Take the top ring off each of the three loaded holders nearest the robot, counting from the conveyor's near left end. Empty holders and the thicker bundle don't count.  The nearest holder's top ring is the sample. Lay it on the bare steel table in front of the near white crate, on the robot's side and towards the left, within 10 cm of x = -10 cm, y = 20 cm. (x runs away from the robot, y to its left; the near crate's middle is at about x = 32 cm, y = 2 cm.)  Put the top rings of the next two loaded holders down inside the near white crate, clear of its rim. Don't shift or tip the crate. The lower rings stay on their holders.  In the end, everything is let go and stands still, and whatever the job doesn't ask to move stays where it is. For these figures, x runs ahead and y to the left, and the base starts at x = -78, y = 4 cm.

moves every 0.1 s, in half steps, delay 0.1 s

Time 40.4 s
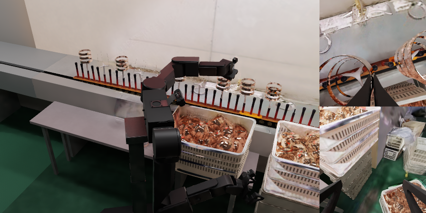C535 R623795487593536511512500401099e508805461 L618754681535583544578500437004e529712663

L500494500
L500488500
L502470500
L500456500
L503432505
L503426505
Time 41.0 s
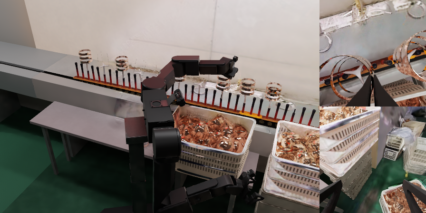C535 R623795487593536511512500401099e508805461 L618749680534584542578500437004e529710663

L501450504
L501478504
L500496502
hold
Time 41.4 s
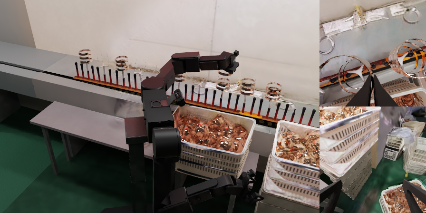C535 R623795487593536511512500401099e508805461 L618741680535583542578499437004e529707662

L499496504
L497498504
L498498502
hold
hold
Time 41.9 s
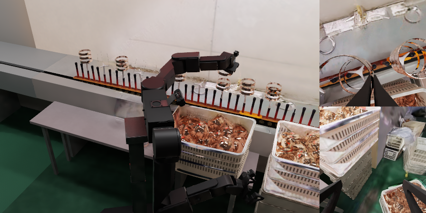C535 R623795487593536511512500401099e508805461 L618742680534584543578500437004e529706662

hold
L500496500
L498498471500510498497
L497500441500522498497
L497502425500528498497
L491504430498528500497
